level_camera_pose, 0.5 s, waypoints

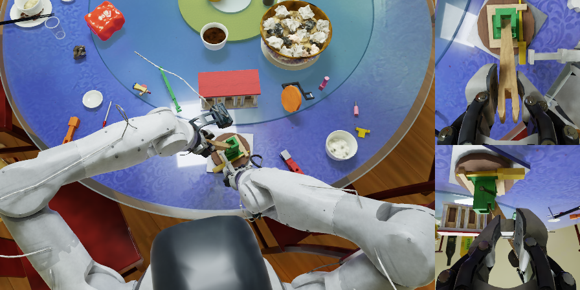R 37 984 291, -26 87 43, -87 -2 -49, 15. L -30 956 368, 42 89 21, 48 -2 -88, 20. Camera 1139, -1 93 36, 100 1 0
R509746323474587543413498451015 L493739342542589521548498412020

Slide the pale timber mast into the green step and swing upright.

R509746323474587543413498451000 L503734348519598508548498412000
